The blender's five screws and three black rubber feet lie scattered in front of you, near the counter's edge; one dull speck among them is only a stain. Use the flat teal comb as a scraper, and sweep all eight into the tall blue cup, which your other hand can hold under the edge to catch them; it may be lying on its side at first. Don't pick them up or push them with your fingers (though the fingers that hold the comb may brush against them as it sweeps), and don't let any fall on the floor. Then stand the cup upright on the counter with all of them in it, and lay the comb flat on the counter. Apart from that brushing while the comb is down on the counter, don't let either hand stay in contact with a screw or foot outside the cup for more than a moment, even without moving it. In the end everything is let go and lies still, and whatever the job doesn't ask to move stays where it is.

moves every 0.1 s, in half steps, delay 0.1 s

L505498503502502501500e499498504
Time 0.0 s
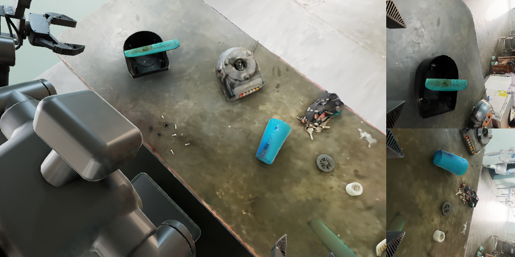C568 R570674247531557576593500462103e489686187 L415676403574559531539500408103e352685323

L517494517508508503500e499496519
L536486533517514507500e497490539
L556480545523520512500e495484558
L578472553531528515500e497474576
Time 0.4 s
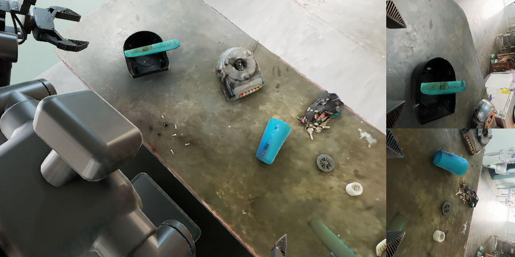C568 R570674247531557576593500462103e489686187 L419674408574559532533509406103e351683329

L596464559540534516500e499466588
L613458556544536517500e500454596
L627456549548540519500e503442603
L638456537549542520500e507430603
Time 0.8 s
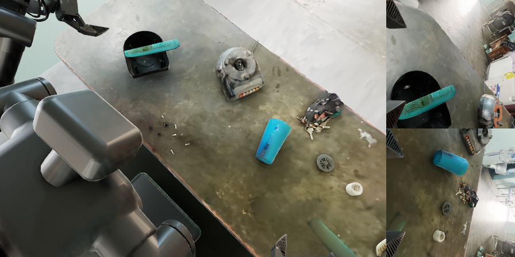C568 R570674247531557576593500462103e489686187 L440667420575558532508540409103e351676345

L643462523550544519500e511418599
L641470510552546517500e514408591
L629484499549544518500e516400580
L613498487545542520500e519394570
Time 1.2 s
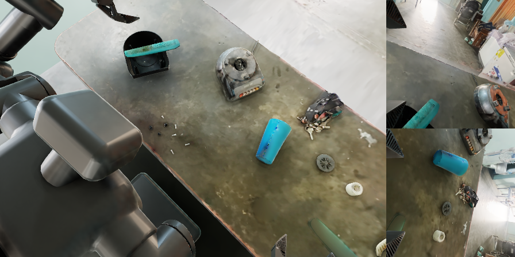C568 R570674247531557576593500462103e489686187 L469659424578556530475570433103e353659364

L593510483540540519500e518390557
L570520484536536518500e517390544
L545530485532532518500e517396532
L524530490527530517500e516402519
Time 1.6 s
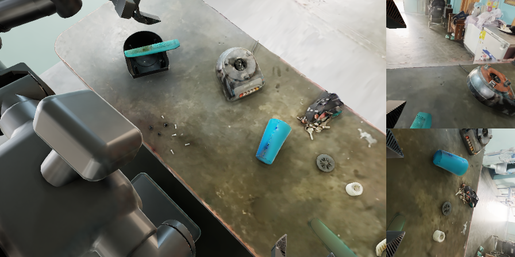C568 R570674247531557576593500462103e489686187 L488661420579557523452581466103e357638375

L506538495520524517500e515410510
L494538501516518516500e514422505
L484518508513514512500e508436499
L487508508510510507500e507452497
